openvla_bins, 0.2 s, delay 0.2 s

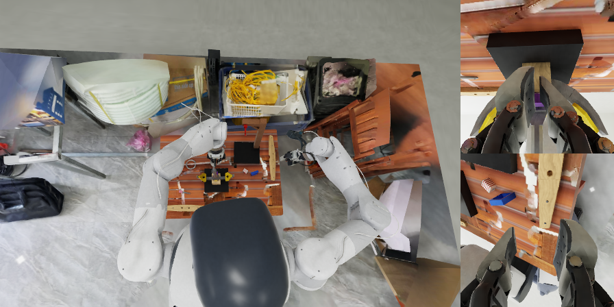R 265 31 1257, -51 22 83, 86 11 50, 38. L -68 48 1285, -1 59 81, 100 0 1, 3. Camera 1325, 0 -30 -95

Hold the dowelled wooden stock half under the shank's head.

127 129 133 126 128 128 77 128 128 128 128 128 128 5
